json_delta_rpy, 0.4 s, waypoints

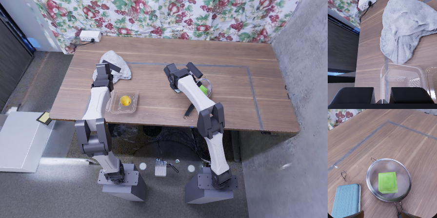R 473 -106 134, 52 -61 -60, -79 -61 -6, 66. L 429 396 176, 64 45 -63, -2 -80 -60, 1. Camera -140 24 981, 49 1 -87, 4 -100 1

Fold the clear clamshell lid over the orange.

{"right": {"position": {"x": 0.1, "y": 0.1, "z": 0.0}}, "left": {"position": {"x": -3.3, "y": -39.4, "z": 16.6}, "rotation": {"roll": 24.4, "pitch": -0.8, "yaw": 1.5}, "grip": 0.00}}
